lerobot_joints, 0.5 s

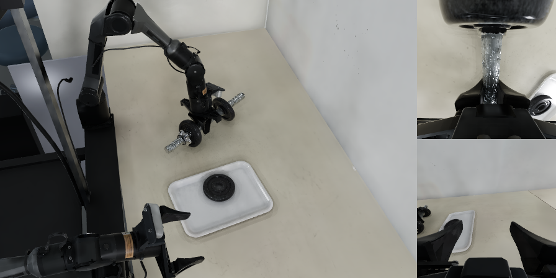R joints -1 0 1 22 22 -12, 177 -280 182, 94 9 -32, 5 -99 -14, 100. L joints -15 109 -55 -16 35 -34, 322 185 33, 8 -17 -98, 52 -84 19, 22. Camera 98 -745 994, 17 66 -73, 97 -25 0
{"right_j1.pos": -0.9, "right_j2.pos": 0.2, "right_j3.pos": 1.1, "right_j4.pos": 22.2, "right_j5.pos": 21.7, "right_j6.pos": -12.5, "right_grip.pos": 100, "left_j1.pos": -14.5, "left_j2.pos": 108.7, "left_j3.pos": -55.5, "left_j4.pos": -16.3, "left_j5.pos": 34.9, "left_j6.pos": -33.7, "left_grip.pos": 22}

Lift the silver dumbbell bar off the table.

{"right_j1.pos": -0.9, "right_j2.pos": 0.2, "right_j3.pos": 1.1, "right_j4.pos": 22.2, "right_j5.pos": 21.7, "right_j6.pos": -12.5, "right_grip.pos": 100, "left_j1.pos": -14.6, "left_j2.pos": 103.4, "left_j3.pos": -58.1, "left_j4.pos": -13.2, "left_j5.pos": 41.6, "left_j6.pos": -37.2, "left_grip.pos": 0}
